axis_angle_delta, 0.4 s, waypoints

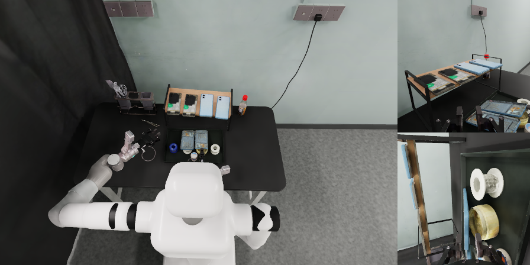R 438 -36 71, 94 0 -33, -33 -1 -94, 22. L 483 212 199, 69 -72 0, -72 -69 0, 21. Camera -173 -7 1263, 53 -1 -85, 1 -100 1

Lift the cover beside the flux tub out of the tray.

right position: 2.5 0.1 -0.7; rotation: -0.63 0.78 0.04 0.2; gripper: 1.6
left position: 0.0 0.0 0.0; gripper: 2.2
